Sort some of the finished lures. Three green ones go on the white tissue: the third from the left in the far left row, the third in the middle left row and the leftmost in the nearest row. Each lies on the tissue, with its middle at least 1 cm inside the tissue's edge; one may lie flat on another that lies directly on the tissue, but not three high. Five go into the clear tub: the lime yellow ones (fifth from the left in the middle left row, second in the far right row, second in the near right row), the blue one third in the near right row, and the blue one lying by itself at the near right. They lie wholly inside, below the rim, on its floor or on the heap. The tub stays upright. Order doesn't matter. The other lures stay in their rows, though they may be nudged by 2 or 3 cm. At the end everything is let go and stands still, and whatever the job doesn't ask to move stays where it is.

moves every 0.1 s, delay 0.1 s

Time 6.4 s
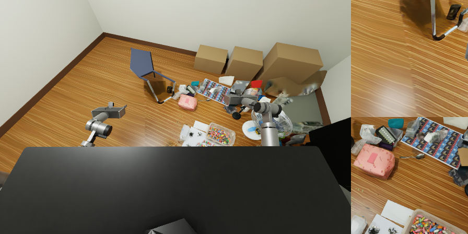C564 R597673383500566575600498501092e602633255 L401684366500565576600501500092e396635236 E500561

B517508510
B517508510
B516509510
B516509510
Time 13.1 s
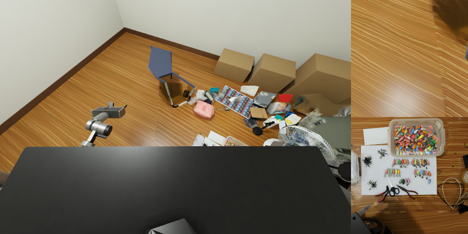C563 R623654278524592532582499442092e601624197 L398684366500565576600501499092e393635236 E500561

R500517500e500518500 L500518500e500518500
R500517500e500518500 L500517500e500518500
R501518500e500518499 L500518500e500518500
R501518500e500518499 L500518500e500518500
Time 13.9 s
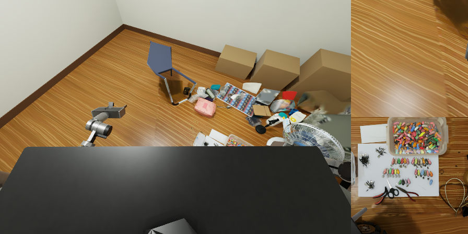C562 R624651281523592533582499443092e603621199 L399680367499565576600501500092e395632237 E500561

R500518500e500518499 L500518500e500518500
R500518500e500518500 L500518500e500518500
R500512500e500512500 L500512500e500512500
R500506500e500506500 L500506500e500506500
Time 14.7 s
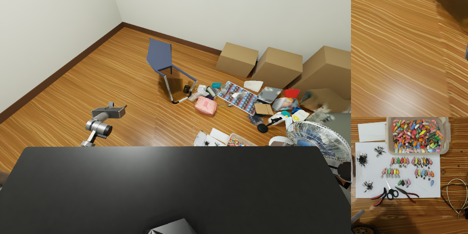C563 R628649279524591533582499443092e607619197 L403679365499565576600501500092e399629235 E500561

R500503500e501505501 L500502500e500505500
R500503499e501504500 L500503500e500504500
R500503500e501504500 L500503500e500504500
R500503500e501505502 L500503500e500505500
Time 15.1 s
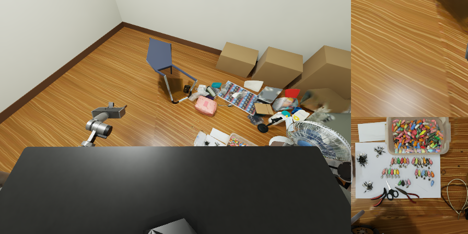C563 R628649279524591533582499443092e607619197 L403679365499565576600501500092e399629235 E500561

R500503500e500504500 L500503500e500504500
R500503500e500504500 L500502500e500504500
R500503500e501505501 L500502500e500505500
R500504500e501504500 L500503500e500504500
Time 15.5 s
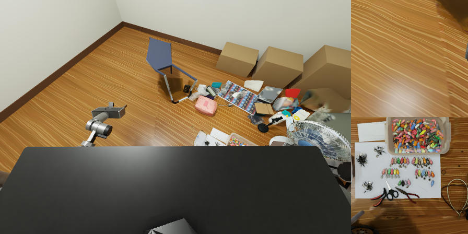C562 R625651283524591533582499443092e603620201 L399680369500565576600501500092e395631239 E500561

R500503500e501504500 L500503500e499504500
R500503500e501505501 L500503500e499505500
R501502499e500503500 L500502500e500503500
Re500502500 Le500502500
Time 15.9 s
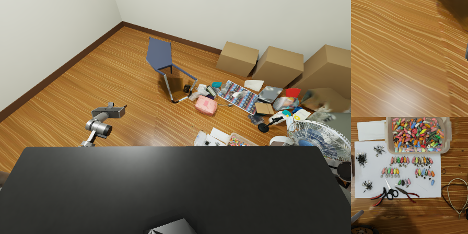C562 R625650283524592533582499443092e603620201 L399680369500565576600501500092e395631239 E500561

Re501502501 Le500502500
Re501502501 Le500502500
Re501502501 Le500502500
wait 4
R500508500e499508500 L500508500e500507500
R500515500e499515500 L500515500e500515500
R500518500e500518500 L500518500e500518500
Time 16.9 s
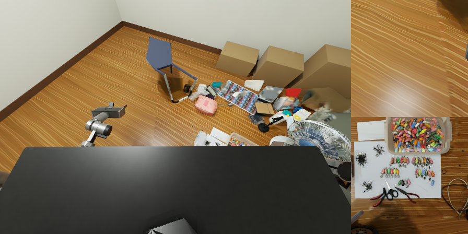C562 R625652283523591533582499443092e603622201 L399682370500565576600501500092e395633239 E500561

R500518500e500518500 L500518500e500518500
R500518500e500518500 L500517500e500518500
R500518500e500518500 L500518500e500518500
R500518500e500518500 L500518500e500518500
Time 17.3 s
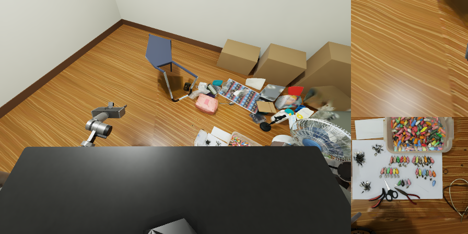C562 R628653280523591533582499443092e606622198 L402682366499565576600501500092e398633236 E500561

R500518500e500518500 L500518500e500518500
R500517500e500517500 L500518500e500517500
R500517500e500517500 L500518500e500517500
R500518500e500518500 L500518500e500518500
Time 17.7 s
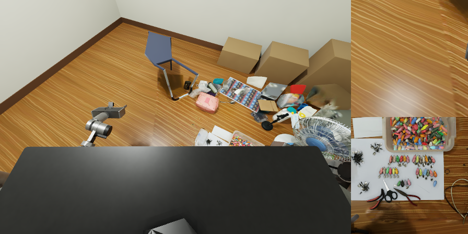C563 R626654285523591533582499443092e605623203 L400683370499565576600501500092e397634240 E500561

R500518500e500518500 L500518500e500518500
R500518500e500518500 L500518500e500518500
R500518500e500518500 L500518500e500518500
R500518500e500518500 L500518500e500518500
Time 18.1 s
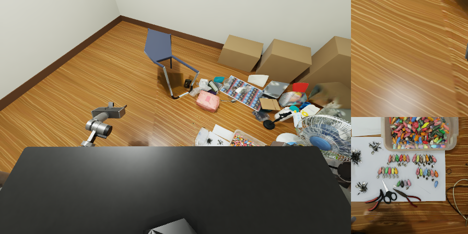C563 R628649278524591533582499443092e606619196 L403679365500565576600501499092e398629235 E500561

R500518500e500518500 L500518500e500518500
R500518500e500518500 L500518500e500518500
R500518500e500518500 L500517500e500518500
R500518500e500518500 L500518500e500518500
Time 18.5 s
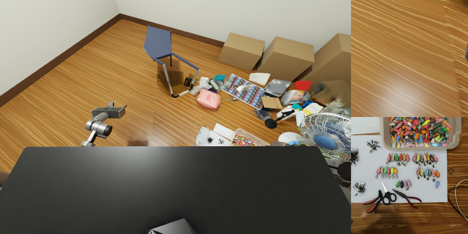C562 R627652280524591533581499442092e605622199 L403682369500565576600501499092e397633239 E500561

R500518500e500518500 L500518500e500518500
R500518500e500518500 L500518500e500518500
R500518500e500518500 L500518500e500518500
R500518500e500518500 L500517500e500518500
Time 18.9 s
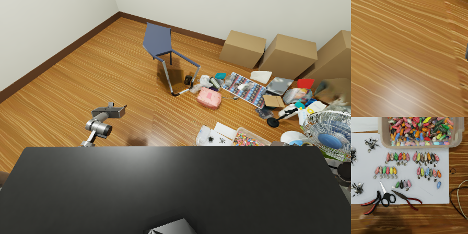C563 R626652279523591533582499443092e605622198 L400682365499565576600501500092e397633235 E500561

R500518500e500518500 L500518500e500518500
R500518500e500518500 L500519500e500518500
R500518500e500517500 L500518500e500518500
R500518500e500517500 L500518500e500518500
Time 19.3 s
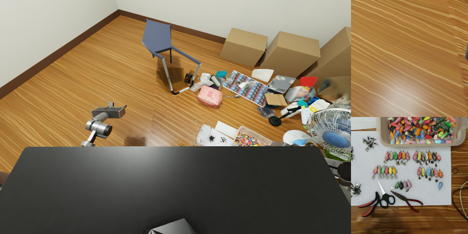C563 R627655279523591533582499443092e605625198 L401685366499565576600501500092e397636236 E500561

R500518500e500518500 L500518500e500518500
R500518500e500518500 L500518500e500518500
R500518500e500518500 L500518500e500518500
R500517500e500518500 L500518500e500518500
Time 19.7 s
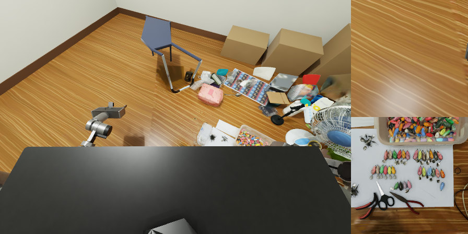C563 R627653279524591533582499443092e605623198 L402683367500565576600501499092e397634237 E500561

R500517500e500518500 L500518500e500518500
R500518500e500518500 L500517500e500518500
R500518500e500518500 L500518500e500518500
R500518500e500518500 L500518500e500518500
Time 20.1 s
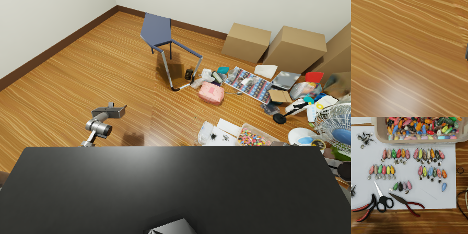C563 R626653278523591533582499443092e604623197 L400683364499565576600501500092e396634234 E500561

R500518500e500518500 L500517500e500518500
R500518501e500518500 L500518500e500518500
R500518500e500517500 L500518500e500518500
R500518500e500518499 L500518500e500518500
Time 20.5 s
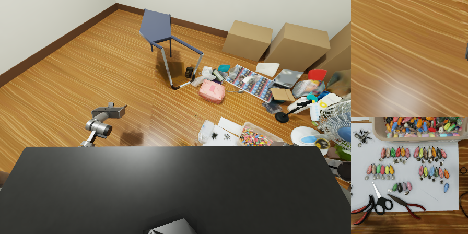C563 R628654281523591533583499444092e607623199 L401683365499565576600501501092e398634235 E500561

R500518500e500518500 L500518500e500518500
R500518500e500518500 L500518500e500518500
R500518500e500518500 L500518500e500518500
R500518500e500518500 L500518500e500518500
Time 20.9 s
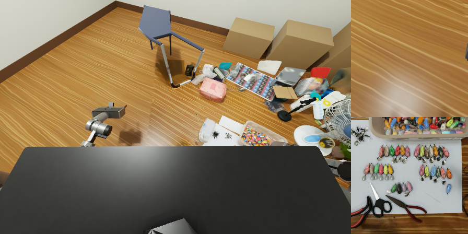C562 R629651277524591533582499443092e607621196 L404681364500565576600501500092e399631234 E500561

R500518500e500518500 L500518500e500518500
R500518500e500518500 L500518500e500518500
R500518500e500518500 L500518500e500518500
R500518500e500517500 L500518500e500518500
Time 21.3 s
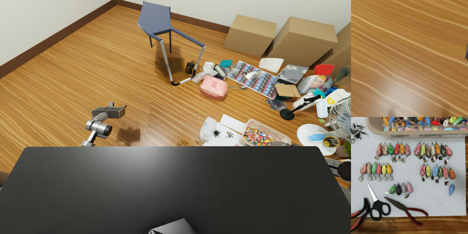C563 R627653280523591533582499443092e605623198 L401683365499565576600501500092e397634235 E500561

R500518500e500517500 L500518500e500518500
R500517500e500518500 L500518500e500518500
R500517500e500518500 L500518500e500518500
R500518500e500518500 L500517500e500518500
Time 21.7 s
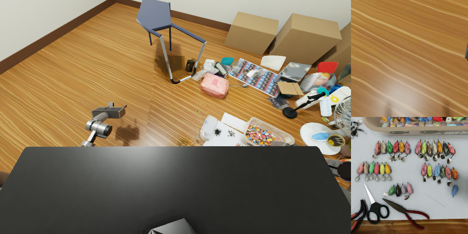C563 R629652278523591533582499443092e608622197 L403682364499565576600501500092e400633234 E500561

R500518500e500518499 L500518500e500518500
R500518500e500518500 L500518500e500518500
R500518500e500518500 L500517500e500518500
R500512500e500512500 L500512500e500512500
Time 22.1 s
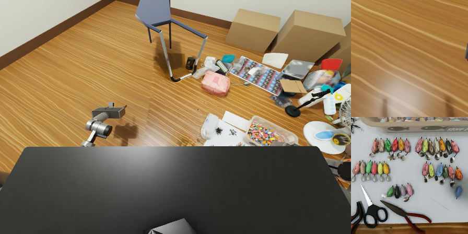C563 R627654280524591533582499443092e606622198 L402683367500565576600501500092e398633236 E500561

R500506500e500506500 L500506500e499506500
R500503500e500504500 L500503500e499504500
R500503500e501505501 L500503500e500505500
R500503500e500504500 L500503500e500504500
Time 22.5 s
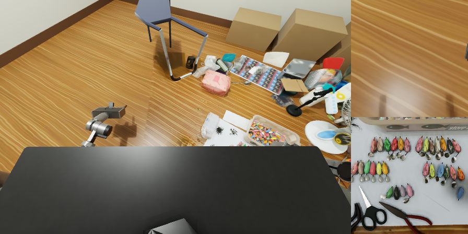C563 R625652279523591533582499443092e604622197 L399682365499565576600501500092e396633235 E500561

R500503500e500504501 L500502500e500504500
R500503500e501505501 L500503500e500505500
R500503500e501504500 L500503500e500504500
R500503500e501504500 L500503500e500503500
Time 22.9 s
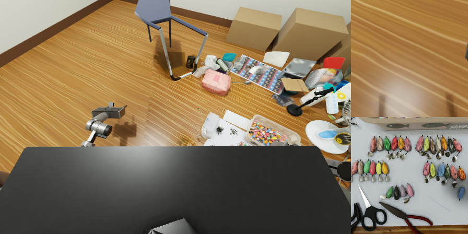C563 R625652279523591533582499443092e604622197 L399682365499565576600501500092e396632235 E500561

R500503500e501505501 L500503500e500504500
R500503500e500504500 L500503500e500504500
R500503500e500504500 L500502500e499504500
R500503500e501505501 L500503500e499505500
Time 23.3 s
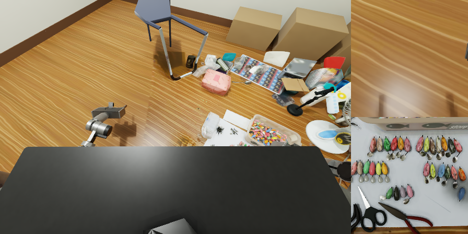C563 R626649279523591533582499443092e604619197 L399679364499565576600501500092e396630234 E500561

R500503500e500504500 L500503500e500504500
R500503500e501504501 L500503500e500504500
R500503500e501505502 L500503500e500505500
R500503500e500504500 L500503500e500504500
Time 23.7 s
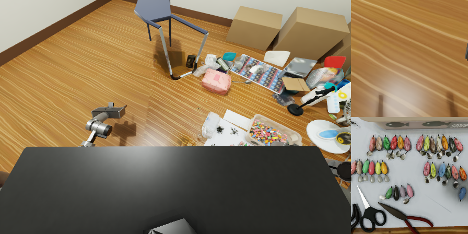C563 R625650279523591533582499443092e604619197 L399679364499565576600501500092e396630234 E500561

R500503500e501503500 L500502500e500503500
R500503500e501505501 L500503500e500504500
R500502500e501506502 L500503500e499505500
Re501504501 Le499503500
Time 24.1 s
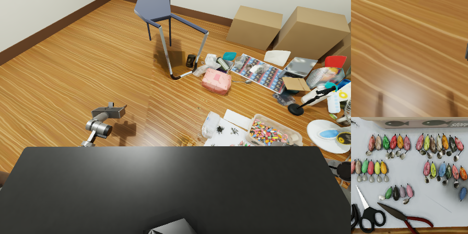C563 R625650279523592533582499443092e604619197 L399679365499565576600501500092e396630234 E500561

Re500501500 Le500501500
Re500501500 Le500501500
Re500501500 Le500501500
Re500501500 Le500501500
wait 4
R502506496499501501460
R504511493498502502460
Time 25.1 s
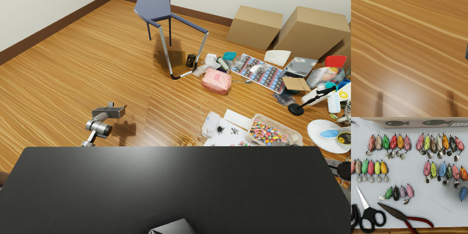C563 R625652279524592533582500442087e602621197 L399681366500565576600501499092e395632236 E500561

R510522484496504505460
R515531477494506506460
R519539469491508508468
R521544467490508509481
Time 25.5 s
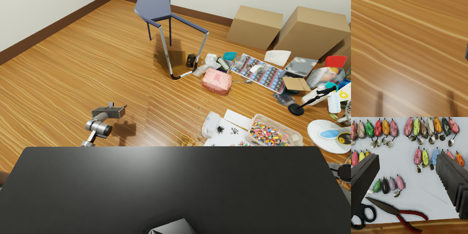C563 R630662271519595524578501437037e601618191 L399681366500565576600501499092e395632236 E500561

R522546466490508509493
R523547465490509509500
R520540470491509509500
R516534475491509509500
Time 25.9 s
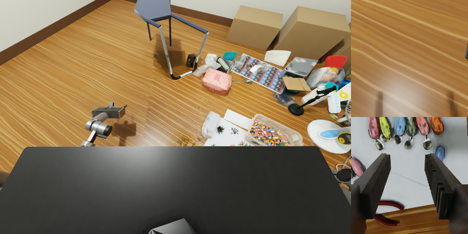C563 R639682256507599508569501427026e602616189 L399681366500565576600501499092e395632236 E500561

R512529483494505505500
R508525489
R505527492
R503528495
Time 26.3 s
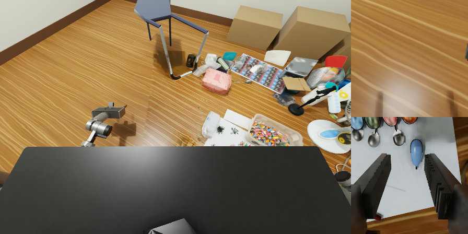C563 R644694250501600501564500423026e604617192 L399681366500565576600501499092e395632236 E500561

R501523498
R499517500
R499509500
R500502500
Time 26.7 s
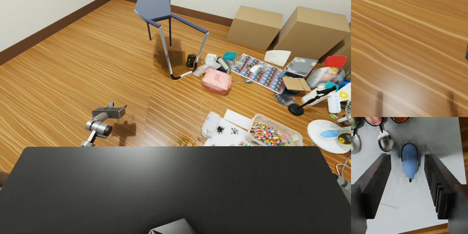C563 R644703248501600500564500423026e602618192 L399681366500565576600501499092e395632236 E500561

hold
hold
R500504500500499501500
R500507499500497501500
R500508499
